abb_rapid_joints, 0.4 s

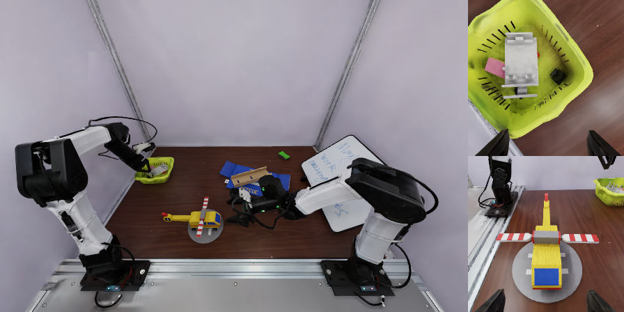R joints 57 101 41 36 -32 -12, 170 21 108, -1 94 -34, 100 1 -1, 74. L joints 12 103 87 -60 14 45, 390 439 134, 28 -19 -94, -57 -82 0, 71. Camera -171 0 651, 78 1 -63, 0 -100 -1
T_ROB_R: MoveAbsJ [57.1,101.1,41.3,36.4,-31.5,-11.8], vmax, fine, tool0;
T_ROB_R: g_MoveTo 74.0;
T_ROB_L: MoveAbsJ [11.7,103.5,86.9,-59.7,14.0,45.0], vmax, fine, tool0;
T_ROB_L: g_MoveTo 70.7;

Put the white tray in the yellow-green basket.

Stop;
